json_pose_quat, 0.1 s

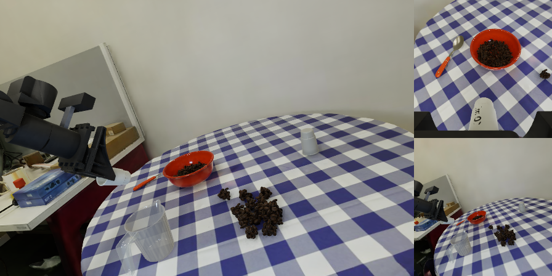R 410 109 158, 71 3 -70, 0 -100 -3, 42. Camera 140 -404 339, 76 57 -31, 49 -82 -30
{"arm": {"position": [0.410, 0.109, 0.158], "rotation": [0.016, -0.923, 0.005, -0.385], "gripper": 0.042}}

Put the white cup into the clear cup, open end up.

{"arm": {"position": [0.382, 0.079, 0.164], "rotation": [0.010, -0.973, 0.003, -0.229], "gripper": 0.037}}
